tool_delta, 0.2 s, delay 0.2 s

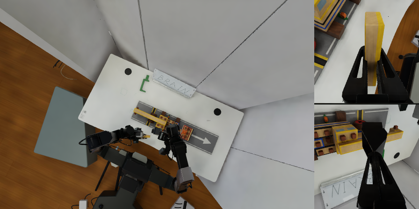R 26 1153 -73, -46 87 19, -81 -50 31, 3. L -84 1309 -97, 83 54 -15, -5 -20 -98, 16. Camera 1430, 0 99 11, 100 0 0

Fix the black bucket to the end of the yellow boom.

R520503514495506487497 L500500500500500500484
